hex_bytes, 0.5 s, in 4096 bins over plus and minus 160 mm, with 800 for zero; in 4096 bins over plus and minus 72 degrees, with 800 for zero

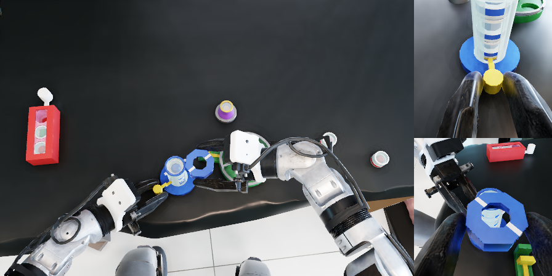R -8 620 181, -93 36 8, 9 2 100, 47. L -94 703 155, 73 42 53, 59 -1 -81, 15. Camera 723, 0 94 35, 100 0 0

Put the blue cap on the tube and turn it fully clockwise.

8507F18957D583F805F95800800800800800800FFF
